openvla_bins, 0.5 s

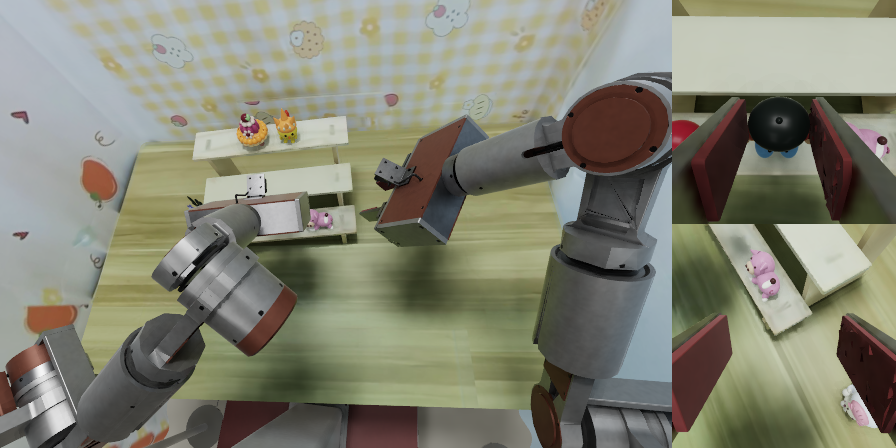R 65 -38 482, -44 10 89, 46 -83 31, 52. L -113 -38 554, 4 -22 97, 99 -10 -6, 30. Camera 627, -10 -39 -91

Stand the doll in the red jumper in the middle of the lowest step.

128 128 128 128 128 128 159 128 129 132 128 128 128 39
